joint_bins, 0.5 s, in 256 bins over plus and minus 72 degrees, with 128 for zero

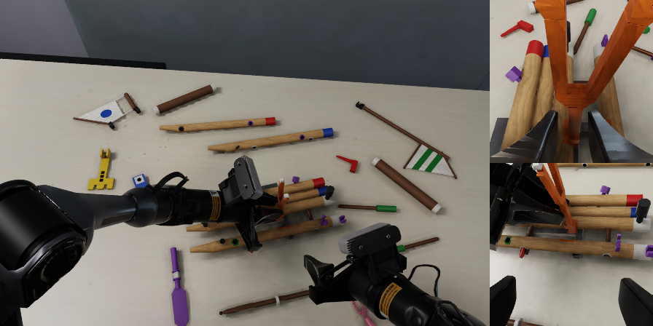R joints 30 65 -11 -53 -15 60, 223 -149 131, 65 47 -60, 45 -87 -20, 76. L joints -38 113 -55 61 -39 -36, 333 -51 68, 30 -81 -50, -94 -34 -1, 22. Camera -8 -31 734, 55 6 -83, 10 -99 0

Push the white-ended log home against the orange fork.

151 166 128 204 95 79 197 118 102 158 71 144 179 60
